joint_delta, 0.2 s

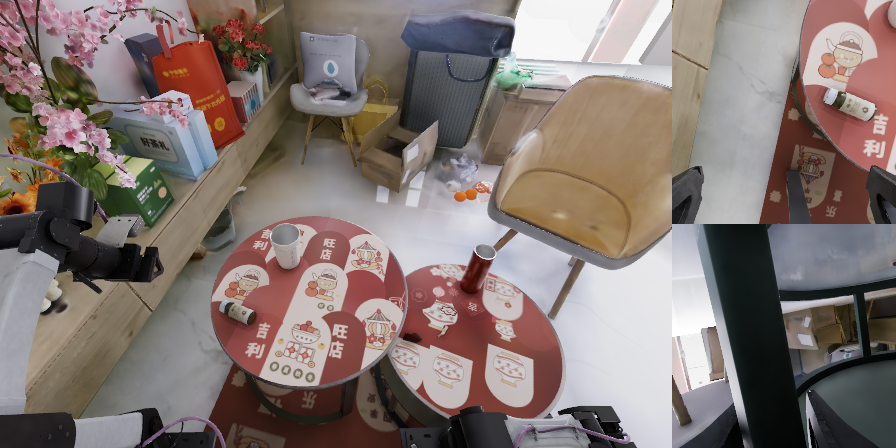R joints -87 198 114 -4 -72 100, 178 -667 -306, 95 3 -32, 0 99 11, 30. L joints 12 75 90 -80 6 12, 274 349 291, 42 -2 -91, -3 -100 1, 90. Camera -98 -53 813, 69 -2 -72, -2 -100 1

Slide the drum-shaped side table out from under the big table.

R455493521435555604470
